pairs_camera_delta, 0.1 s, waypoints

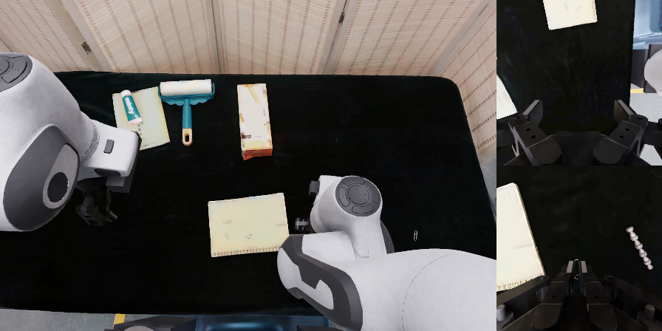R 171 167 796, 1 37 93, 99 12 -5, 7. L -249 52 605, 0 44 90, -7 90 -44, 85. Camera 867, -1 -38 -92

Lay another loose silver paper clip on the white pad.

R: position x=-79 y=-2 z=+17 rotation rx=-0.7 ry=+0.6 rz=+1.6 grip=-7
